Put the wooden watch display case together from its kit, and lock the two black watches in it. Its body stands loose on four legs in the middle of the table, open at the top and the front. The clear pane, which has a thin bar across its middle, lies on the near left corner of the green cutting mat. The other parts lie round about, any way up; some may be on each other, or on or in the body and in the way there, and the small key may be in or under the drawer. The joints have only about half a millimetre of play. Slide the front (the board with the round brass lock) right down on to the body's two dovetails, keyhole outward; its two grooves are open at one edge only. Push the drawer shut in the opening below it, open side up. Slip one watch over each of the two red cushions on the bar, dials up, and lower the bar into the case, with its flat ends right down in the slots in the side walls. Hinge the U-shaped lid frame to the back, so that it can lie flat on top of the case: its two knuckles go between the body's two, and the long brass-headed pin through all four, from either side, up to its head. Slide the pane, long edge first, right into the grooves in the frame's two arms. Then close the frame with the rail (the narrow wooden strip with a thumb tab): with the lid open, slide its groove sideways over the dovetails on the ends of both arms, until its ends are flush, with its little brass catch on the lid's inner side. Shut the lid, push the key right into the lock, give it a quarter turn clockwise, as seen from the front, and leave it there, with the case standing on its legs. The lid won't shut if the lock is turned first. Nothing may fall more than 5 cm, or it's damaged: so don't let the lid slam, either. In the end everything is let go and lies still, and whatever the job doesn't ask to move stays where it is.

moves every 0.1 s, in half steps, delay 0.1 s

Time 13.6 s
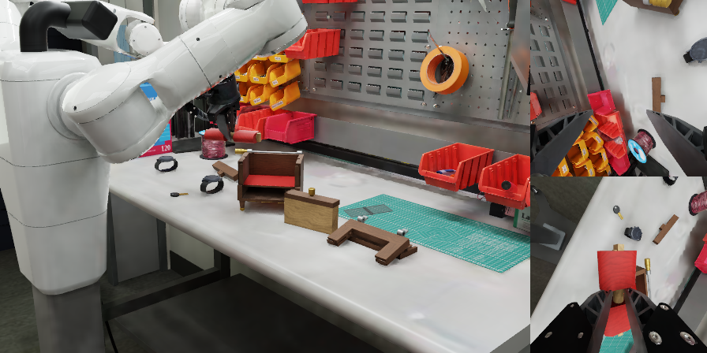C516 R482571581513594531533466588016e500499486 L473564647565566537435574483082e354492592

Re492484494 L540522502530524500500
Re490482495 L540526502528524500500
R504498500 L538532496524524501500
L530534496518520501500
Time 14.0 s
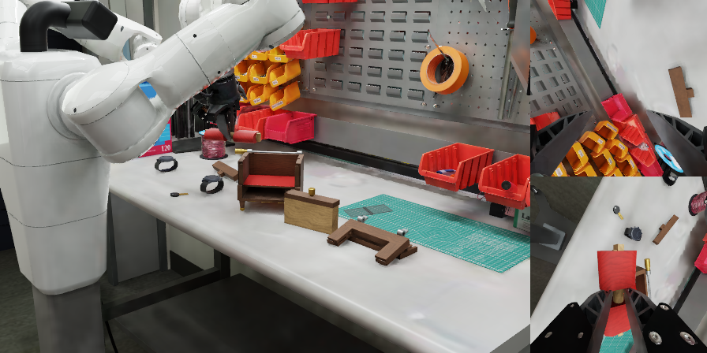C516 R481571581513594531533466588016e499497485 L483566648573556539436576512082e359492594

L522530497514516501500
L518524497512514501500
L514522497508512502500
L508520498506510500500
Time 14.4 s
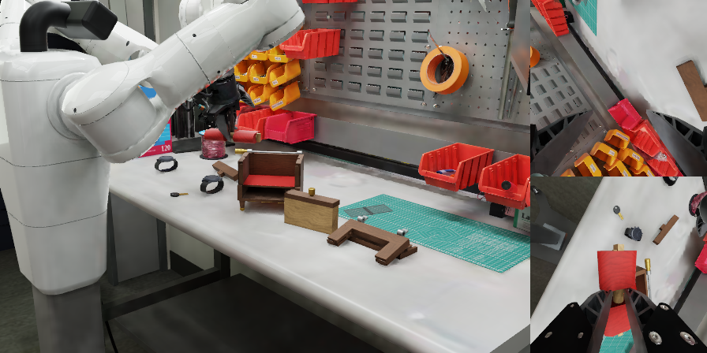C516 R481571581513594531533466588016e499497485 L488571647578552536438574527082e364494596

Re492486494 L506516498504508500500
Re490484495 L506516498504508502500
R504498500 L508514500506508502500
L508516498506508502500
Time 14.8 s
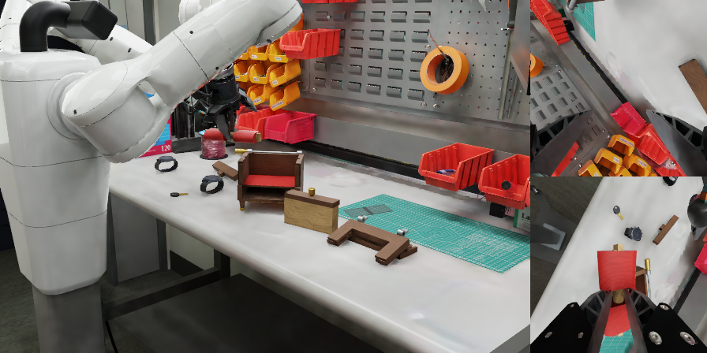C516 R481571581513594531533466588016e498495485 L490573646580550533440572535082e366495597

L504512500
L500506500
hold
hold
